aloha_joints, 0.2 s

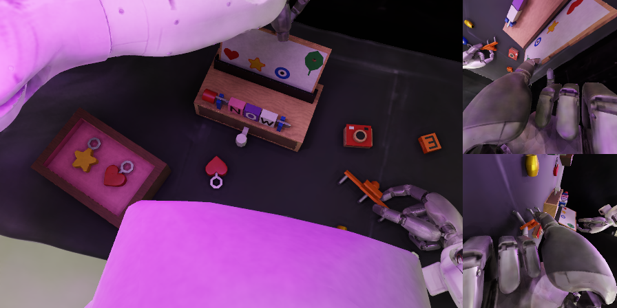R joints 75 -72 -34 100 -28 -20 9, 354 -232 25, 10 85 -51, -67 44 60, 27, tips -48 -78 198, -45 -113 197, -26 -77 97, -6 -78 92, 12 -86 82. L joints 109 -15 -32 67 -65 19 -16, 577 16 206, -6 0 -100, 99 -15 -6, 21, tips -45 81 194, -43 112 194, -27 81 94, -5 83 90, 13 89 80. Camera 174 24 794, 27 6 -96, 21 -98 0
[1.907, -0.269, -0.550, 1.177, -1.133, 0.325, -0.281, 0.22, -0.045, 0.081, 0.194, -0.043, 0.112, 0.194, -0.027, 0.081, 0.094, -0.005, 0.083, 0.090, 0.013, 0.089, 0.080, 1.310, -1.251, -0.597, 1.752, -0.493, -0.345, 0.152, 0.29, -0.048, -0.078, 0.198, -0.045, -0.113, 0.197, -0.026, -0.077, 0.097, -0.006, -0.078, 0.092, 0.012, -0.086, 0.082]

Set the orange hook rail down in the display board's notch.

[1.907, -0.269, -0.550, 1.177, -1.133, 0.325, -0.281, 0.24, -0.045, 0.082, 0.193, -0.043, 0.112, 0.194, -0.027, 0.081, 0.094, -0.005, 0.083, 0.090, 0.013, 0.089, 0.080, 1.309, -1.251, -0.597, 1.752, -0.492, -0.346, 0.152, 0.27, -0.048, -0.078, 0.198, -0.045, -0.113, 0.197, -0.026, -0.077, 0.097, -0.006, -0.078, 0.092, 0.012, -0.086, 0.082]
